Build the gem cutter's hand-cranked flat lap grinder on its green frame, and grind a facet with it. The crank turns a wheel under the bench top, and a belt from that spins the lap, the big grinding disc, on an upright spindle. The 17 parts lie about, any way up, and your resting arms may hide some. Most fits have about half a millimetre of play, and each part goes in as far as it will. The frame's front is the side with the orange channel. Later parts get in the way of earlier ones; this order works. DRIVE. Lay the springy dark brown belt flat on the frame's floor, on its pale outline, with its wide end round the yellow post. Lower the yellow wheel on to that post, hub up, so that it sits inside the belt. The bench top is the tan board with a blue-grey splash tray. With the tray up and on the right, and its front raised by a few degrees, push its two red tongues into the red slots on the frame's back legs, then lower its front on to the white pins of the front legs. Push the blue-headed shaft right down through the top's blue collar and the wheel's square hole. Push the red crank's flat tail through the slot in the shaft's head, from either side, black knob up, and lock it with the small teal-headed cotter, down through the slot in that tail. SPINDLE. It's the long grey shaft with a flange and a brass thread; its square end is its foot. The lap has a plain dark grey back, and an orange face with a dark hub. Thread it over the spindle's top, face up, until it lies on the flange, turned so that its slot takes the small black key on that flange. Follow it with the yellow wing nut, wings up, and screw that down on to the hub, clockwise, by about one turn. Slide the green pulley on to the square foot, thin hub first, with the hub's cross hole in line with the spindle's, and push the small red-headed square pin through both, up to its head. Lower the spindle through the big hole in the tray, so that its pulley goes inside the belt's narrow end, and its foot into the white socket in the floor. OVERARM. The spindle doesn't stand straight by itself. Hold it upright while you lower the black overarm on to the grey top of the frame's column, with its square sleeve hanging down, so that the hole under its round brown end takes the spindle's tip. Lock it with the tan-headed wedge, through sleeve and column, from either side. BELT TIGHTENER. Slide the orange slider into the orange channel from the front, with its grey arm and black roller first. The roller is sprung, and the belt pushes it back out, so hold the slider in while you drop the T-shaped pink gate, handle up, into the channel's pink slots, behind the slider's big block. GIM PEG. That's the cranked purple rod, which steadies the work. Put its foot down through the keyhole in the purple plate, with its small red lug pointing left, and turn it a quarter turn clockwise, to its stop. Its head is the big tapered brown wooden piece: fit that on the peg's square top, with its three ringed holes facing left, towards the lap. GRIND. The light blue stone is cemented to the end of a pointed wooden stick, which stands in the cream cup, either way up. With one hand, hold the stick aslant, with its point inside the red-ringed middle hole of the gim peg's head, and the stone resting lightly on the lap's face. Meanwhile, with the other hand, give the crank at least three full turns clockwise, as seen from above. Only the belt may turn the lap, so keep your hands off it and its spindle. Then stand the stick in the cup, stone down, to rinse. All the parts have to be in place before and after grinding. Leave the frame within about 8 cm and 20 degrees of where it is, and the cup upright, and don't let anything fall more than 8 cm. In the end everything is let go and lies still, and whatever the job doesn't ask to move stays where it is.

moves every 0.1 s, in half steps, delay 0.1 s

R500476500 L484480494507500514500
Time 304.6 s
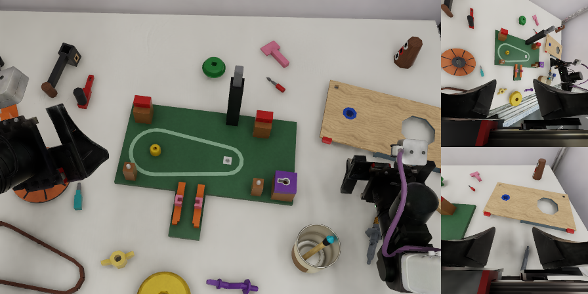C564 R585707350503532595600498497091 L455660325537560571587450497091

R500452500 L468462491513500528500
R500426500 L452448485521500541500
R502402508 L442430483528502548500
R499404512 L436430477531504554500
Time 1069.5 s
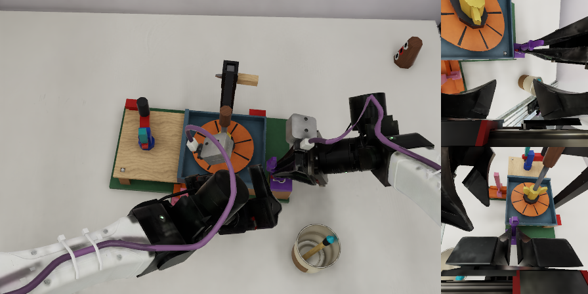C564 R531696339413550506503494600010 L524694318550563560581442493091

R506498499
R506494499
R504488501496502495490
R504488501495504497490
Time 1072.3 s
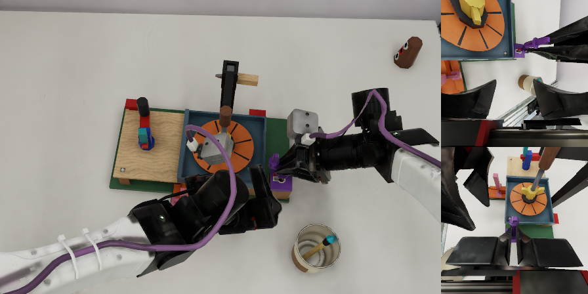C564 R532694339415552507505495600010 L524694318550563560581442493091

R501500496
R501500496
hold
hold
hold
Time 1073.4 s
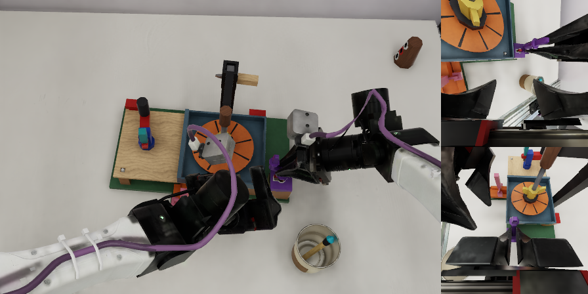C564 R532694339415552506505496600010 L524694318550563560583445488091

L496468507544534527500
L495464511547536527500
L494460516551534524500
L495460518551534524500
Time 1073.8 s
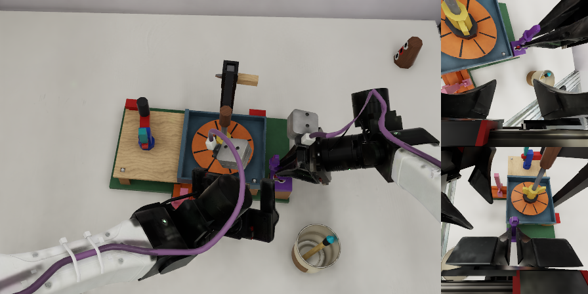C564 R532694339415552506505496600010 L522695317552561560586463464091

L495462518554534524500
L492470516553534526500
L490478515552534527500
L490480515552532527500
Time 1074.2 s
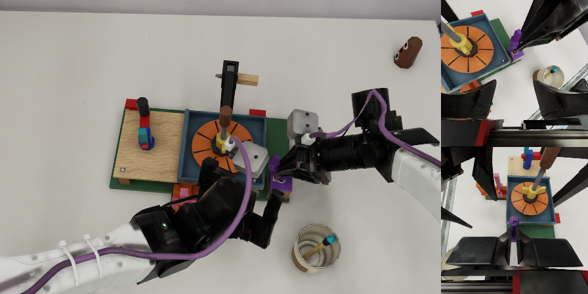C564 R532694339415552506505496600010 L522695319555555563581483444091

L493478517552532527500
L494478516553530528500
L496480517553530528500
L495484518553528528500
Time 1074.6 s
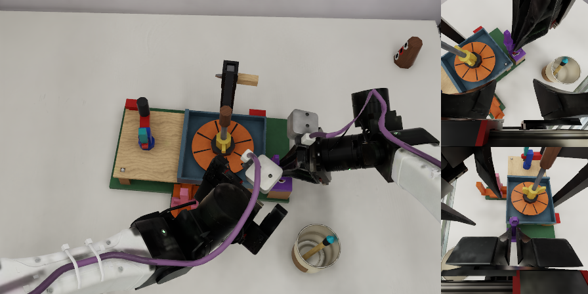C564 R532694339415552506505496600010 L521695321557550565572507431091

L495490518553528528500
L495492518552526530500
L495498518552526530500
L496502517551526532500
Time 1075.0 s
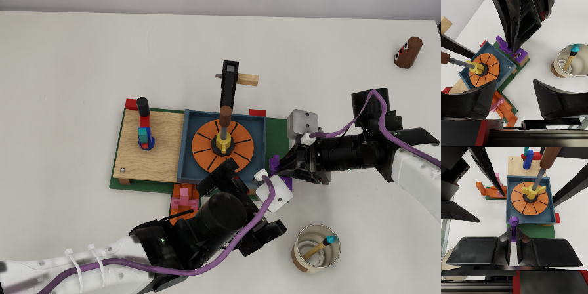C564 R532694339415552506505496600010 L520695322560544567562528426091

L496510517551526532500
L496510514552524534500
L497510512551524532500
L497506512549522531500
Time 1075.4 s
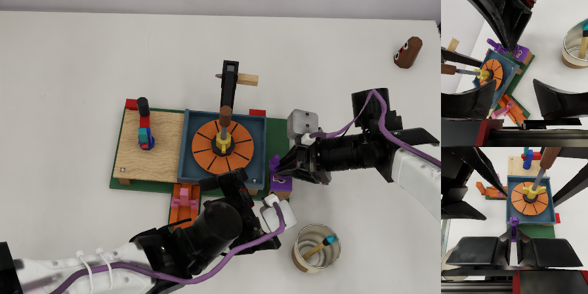C564 R532694339415552506505496600010 L518698324561540568546552428091

L498502511540516522500
L496500509537514517500
L496500507535512516500
L495506504534512518500
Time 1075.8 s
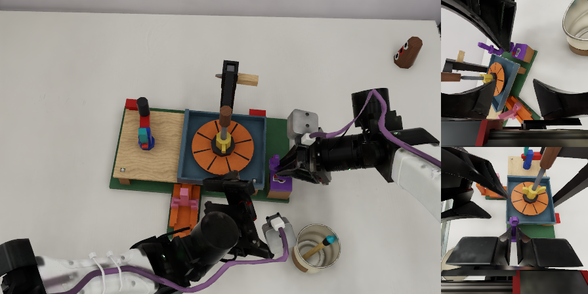C564 R532694339415552506505496600010 L518700326563536569532568435091

L495504504529510514500
L498498503521506509500
L498492503515504503500
L498490503510502499500
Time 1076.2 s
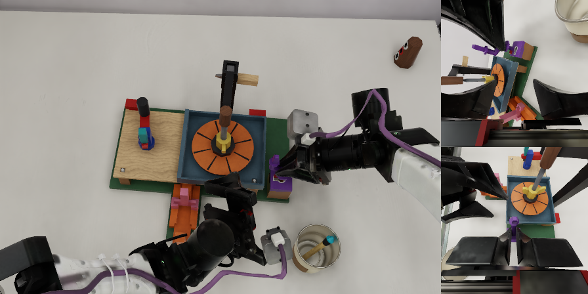C564 R532694339415552506505496600010 L517701326564534569524577441091

L497496501507500500500
L496500499
L496502499
hold
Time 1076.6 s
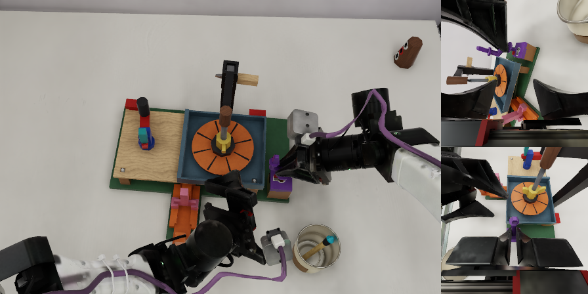C564 R532694339415552506505496600010 L517700327564531570523579444091

hold
hold
hold
R501506498499502497490
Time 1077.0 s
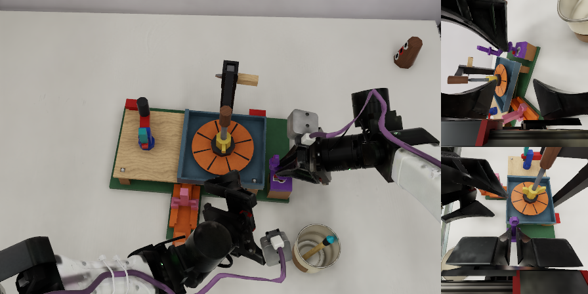C564 R532694339415552506505496600010 L517700327564531571524580444091

R501512498496504495490
R502512497496504495490
R502512497496504495490
R502514497496504495490
R502512497497504493490
R502512497499504494490
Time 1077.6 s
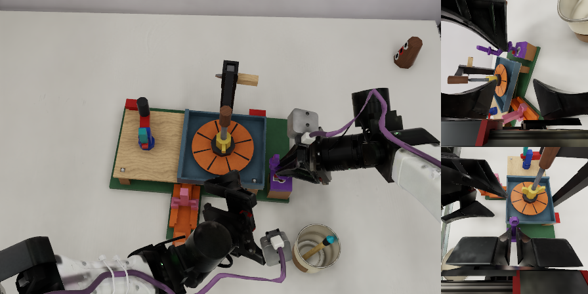C564 R533694339415552506506497600010 L517700327564531571524580444091

R502512497498502496490
R502514497
R502514494
R502514494
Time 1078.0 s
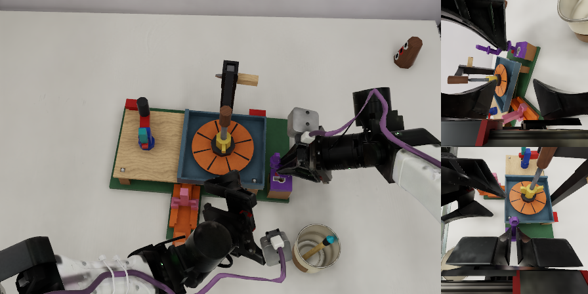C564 R533694339416553508507496600010 L517700327564531571524580444091

R502512494
R501508498
R499506497
hold
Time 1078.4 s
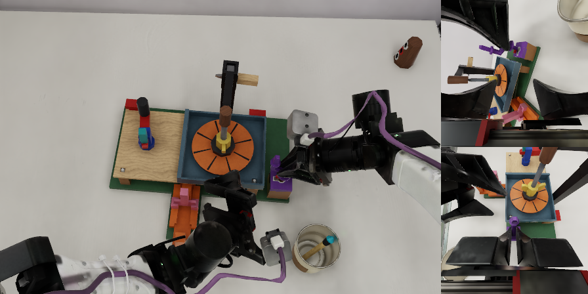C564 R533695339416554508507497600010 L517700327564531571524580444091

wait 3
R500506500
R500510500497498501490
R497516501
R497520501496498499490
R496516499
R498510499
R498506499
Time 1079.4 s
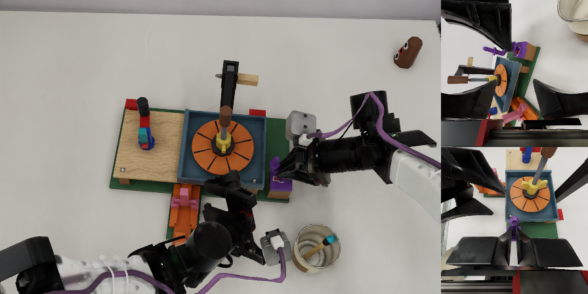C564 R533697339416554507507498600010 L517700327564531571524580444091

R498506499
R498506499
R498506499
R498506499
R499504497
R499502497
hold
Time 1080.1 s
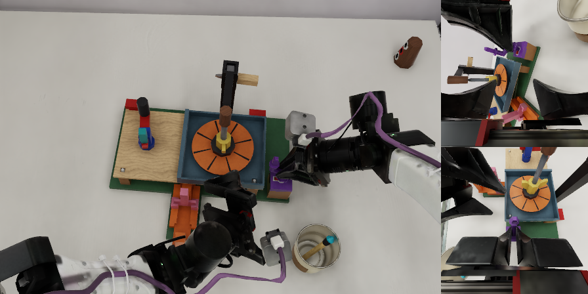C564 R533697339416554507507499600010 L517700327564531571523580444091

hold
R499504497
R498508496503498499490
R498514496
R499518497
R498518499
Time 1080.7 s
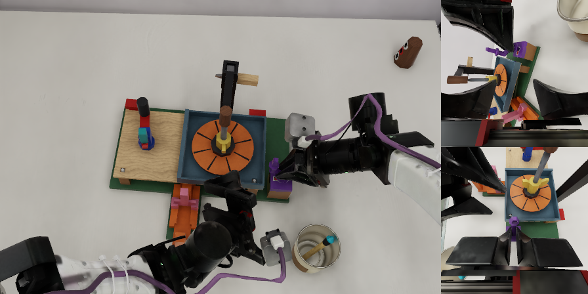C564 R533698339416554507506498600010 L517700327564531571523580444091

R498520499
R498520499
R498518499
R498512499
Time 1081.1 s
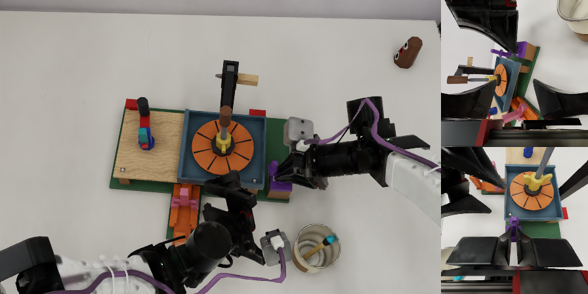C564 R533701339416554507506497600010 L517700327564531571523580444091

R498508499
R498508499
R499508497
R500500500
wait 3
L501456510491498496500
L501412520481496492500
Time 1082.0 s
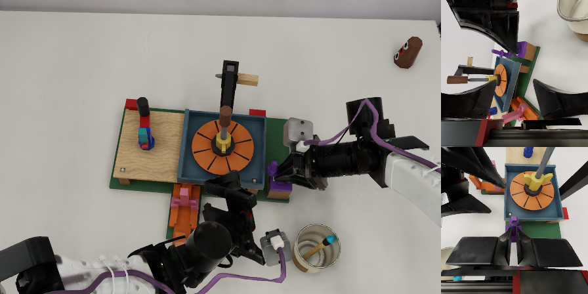C564 R533701339416554507506497600010 L516701327563532570523579444091

L496382528468492486500
L495354533462488474500
L479382527455486474500
L469432513447488482500
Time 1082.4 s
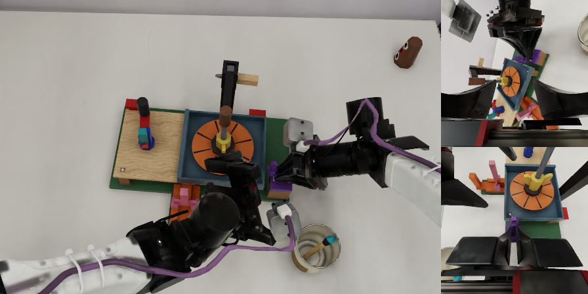C564 R533701339416554507506497600010 L517682332563534570533569436091

L464472500441488487500
L463480497440488486500
L466472494443486481500
L467462495446484476500
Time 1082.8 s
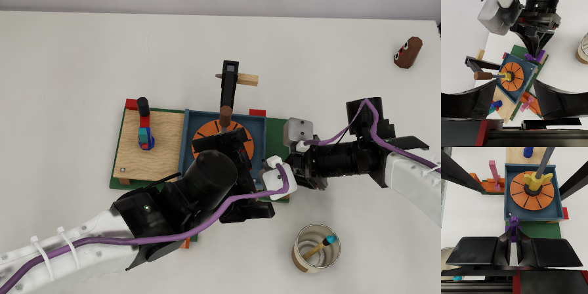C564 R533701339416554507506497600010 L513681333559548564540552424091

L469462492447482474500
L472460491450480474500
L474460492451480472500
L477464492451478472500
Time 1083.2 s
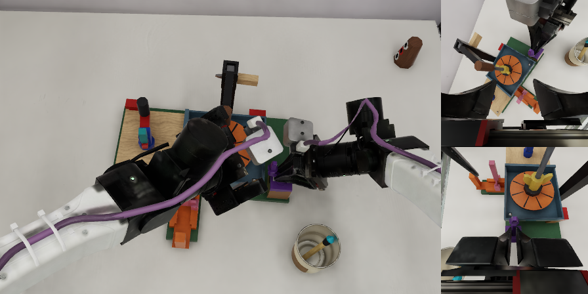C564 R533701339416554507506497600010 L508678334557559557554526420091

L477470492450478474500
L479474491452478475500
L481478492451478477500
L483486493450476478500
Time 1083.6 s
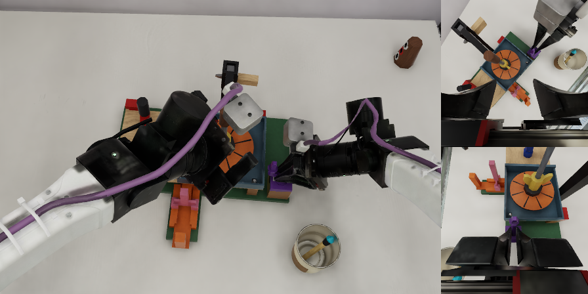C564 R533701339416554507506497600010 L505675334557564552564506423091

L483488493448476477500
L484486492450474478500
L483482489451474477500
L485476490454476479500
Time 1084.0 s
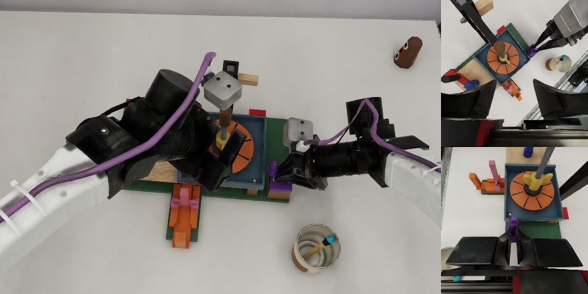C564 R533701339416554506506497600010 L502675334556570545573484434091

L489478491465482481500
L489472491465482481500
L486470488460480481500
L489470491468484483500
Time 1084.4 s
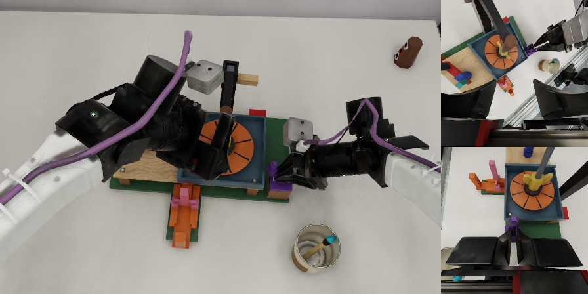C564 R533701339416554506506497600010 L500673333556574537579466449091

L494474494479490488500
L499482490488496492500
L504482491493500493500
L505480496497502493500
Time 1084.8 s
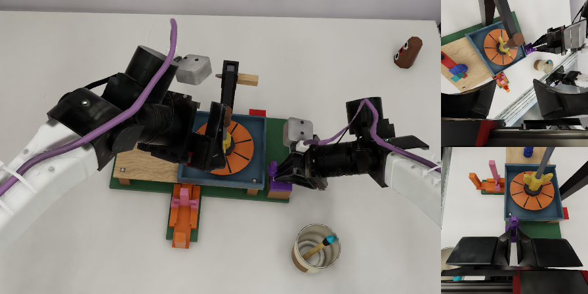C564 R533701339416554506506497600010 L499672332556576534581460456091

L504480498497502493500
L503482499499502494500
L502488501
L499496502
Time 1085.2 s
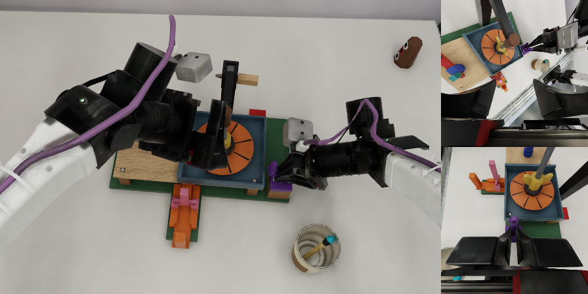C564 R533701339416554506506497600010 L500670332558574533579458456091

hold
hold
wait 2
R499498502500512500490
R501498503501522498491
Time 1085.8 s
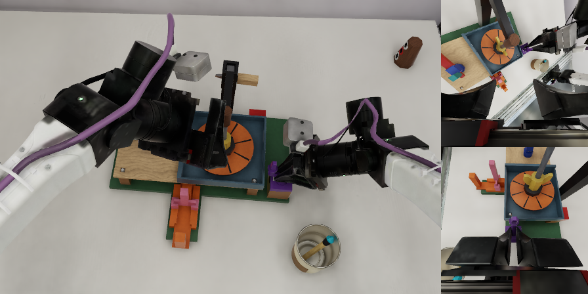C564 R533701339416554507506498600010 L500669332558574533579457456091

R499498504501532498490
R501498506503538499490
R502498508502542501491
R502498508501544503490
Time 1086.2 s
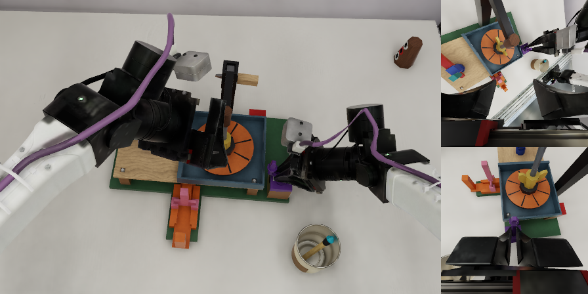C564 R533701339418555517518496598010 L500669332558574533579457456091

R502496508499544504490
R503496509499546504490
R503496509499546504490
R504498508499546504490
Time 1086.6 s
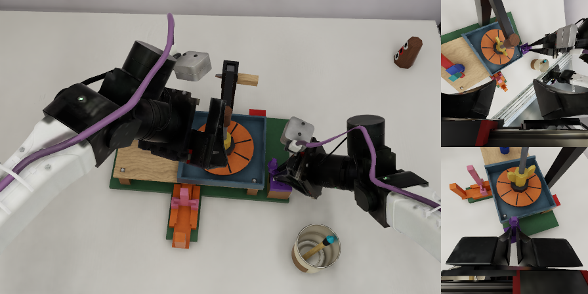C564 R534701340424556534539496592010 L500669332558574533579457456091

R504498508499544504491
R504496508501544506490
R506496506501544506490
R506496506501546506490
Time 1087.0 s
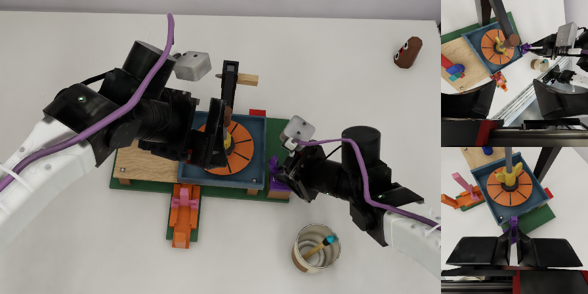C564 R534701341433557548556496583010 L500669332558574533579457456091

R506498506503546507491
R506498506502546508491
R507498507502546508491
R507498507502544508491
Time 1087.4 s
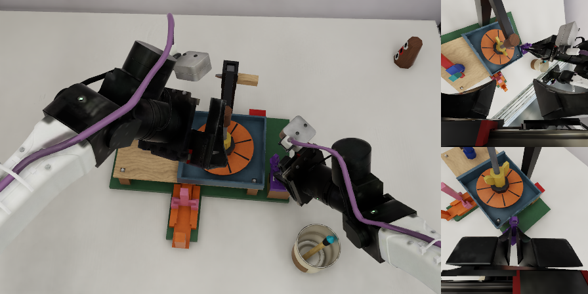C564 R535701341443557559569495572010 L500669332558574533579457456091

R508498506502544508491
R508498506503544509491
R508498506503546509491
R508498506503546509490
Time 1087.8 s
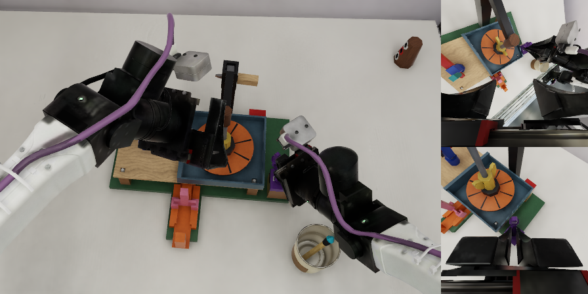C564 R536701342457557570583495555010 L500669332558574533579457456091

R509498504503546509491
R509498504503546509490
R509498504503544509490
R511498505503544509491
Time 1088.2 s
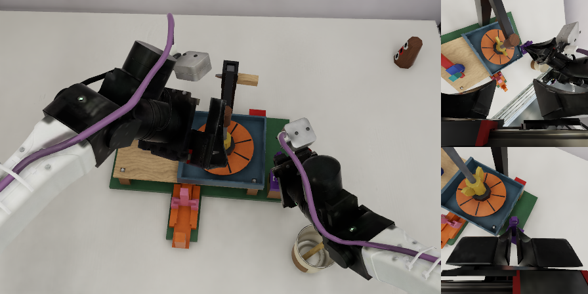C564 R537701342472556578592494538010 L500669332558574533579457456091

R509498504502544508491
R509498504502544508491
R509498504500546507491
R509498504499546509491
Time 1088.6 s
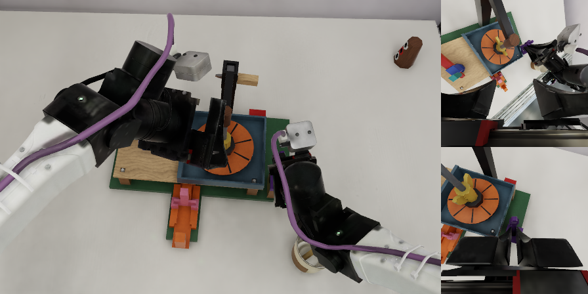C564 R538701342485555582597494522010 L500669332558574533579457456091

R511498502501544510491
R511498502501544510491
R511498502502544508490
R509498501502544508491
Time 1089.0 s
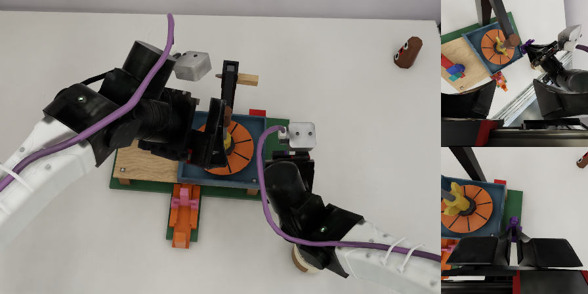C564 R539701342503555583600494500010 L499669332558574533579457456091

R507498500502534508491
R506498502503522509491
R503498502503512509491
R502498501503508507491
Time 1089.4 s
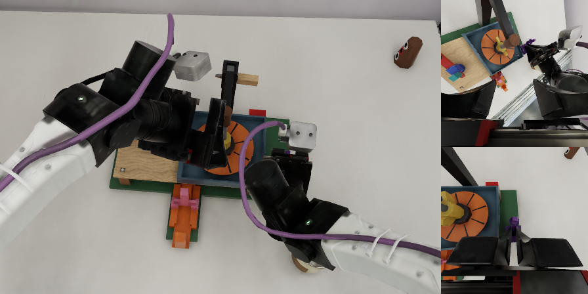C564 R539701342512555582599494489010 L499669332558574533579457456091

R502498501503506507491
R502498501503506507524
R502498501501506506524
R501498503502504504522
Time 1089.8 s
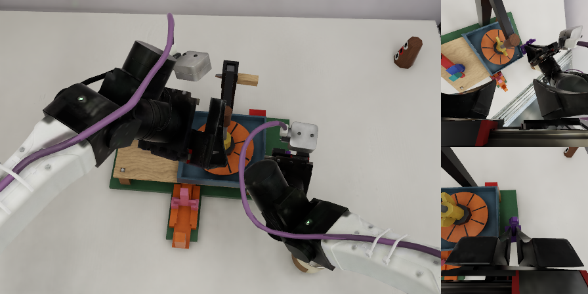C564 R539702342513556582599496487021 L499669332558574533579457456091

R499492504
R498488506
R498488506
R500488507
